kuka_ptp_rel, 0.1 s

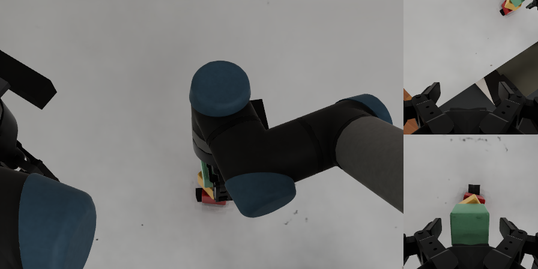R joints -165 -84 128 -134 -90 104, 383 -12 127, 0 0 -100, -100 -1 0, 85. L joints -203 -118 116 -89 -90 17, 325 255 365, 1 -1 -100, -65 -76 0, 85. Camera 70 55 962, 42 -6 -91, -14 -99 0

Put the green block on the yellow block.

R: PTP_REL {A1 -0.01, A2 -0.80, A3 -0.35, A4 1.09, A5 -0.04, A6 0.01}
R: GRIP(85.0)
